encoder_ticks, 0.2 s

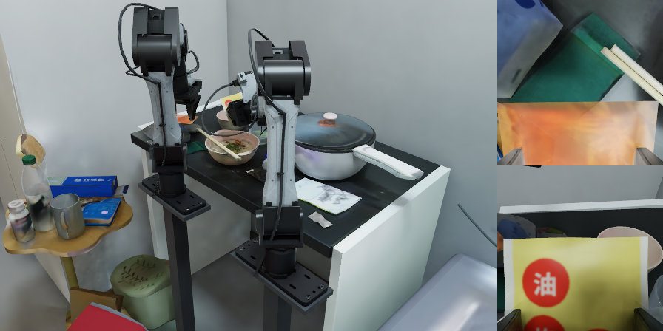R joints 50 104 54 32 -28 -13, 263 240 161, 19 94 -28, 98 -18 7, 55. L joints 50 79 59 -61 3 19, 173 382 118, 14 8 -99, 52 -86 0, 56. Camera -496 -650 628, 58 65 -49, 74 -67 0
2614,3234,2659,2410,1734,1898,55,2614,2950,2717,1357,2083,2260,56

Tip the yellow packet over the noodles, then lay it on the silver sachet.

2626,3279,2642,2457,1727,1941,49,2614,2950,2717,1357,2083,2260,50
